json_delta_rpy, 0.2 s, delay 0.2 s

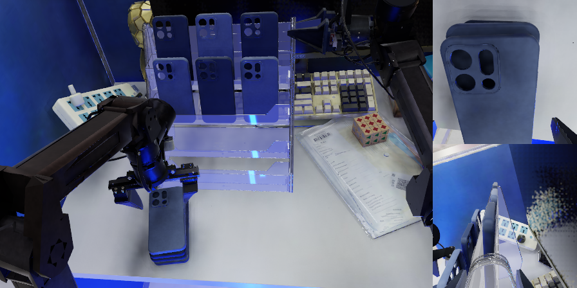R 578 -32 301, 6 100 5, 95 -5 -30, 41. L 315 233 95, -1 0 -100, 17 -99 0, 87. Camera -121 2 766, 65 15 -74, 9 -99 -12

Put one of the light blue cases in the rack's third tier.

{"right": {"grip": 0.29}, "left": {"position": {"x": 0.3, "y": 0.3, "z": -4.1}, "grip": 1.00}}
